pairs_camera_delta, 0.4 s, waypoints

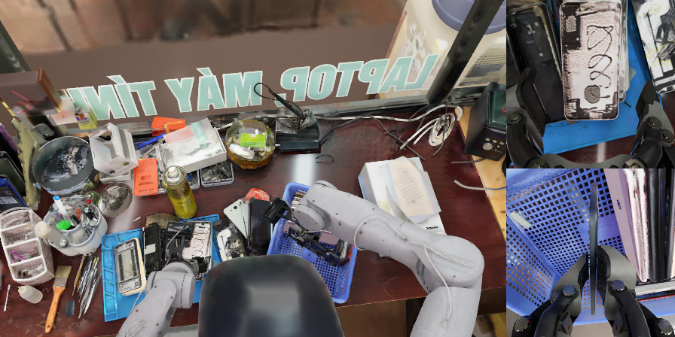R 148 195 1289, -2 45 89, 56 -73 38, 7. L -173 247 1285, 4 -10 99, 100 6 -3, 93. Camera 1332, 0 -46 -89

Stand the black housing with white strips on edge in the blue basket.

R: position x=+0 y=+10 z=+15 rotation rx=-0.2 ry=-0.2 rz=+0.4 grip=-7 | L: position x=-1 y=+1 z=+0 rotation rx=+0.2 ry=+0.1 rz=-0.3 grip=+3
